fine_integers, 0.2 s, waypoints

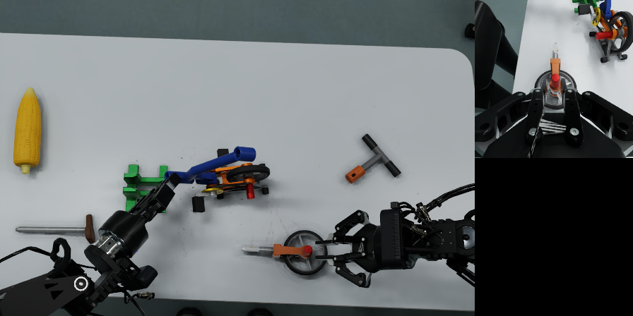R 280 -184 87, 3 77 -64, 100 -4 -1, 23. L 406 101 98, 78 -51 -36, -3 54 -84, 23. Camera 158 -27 1044, 30 0 -95, 1 -100 0
28024,-18404,8664,-17454,-16630,-8073,2326,40569,10119,9750,-5562,20383,-10896,2291

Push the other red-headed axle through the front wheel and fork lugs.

28255,-19376,10434,-17514,-16627,-8141,2242,40570,10129,9745,-5564,20383,-10895,765
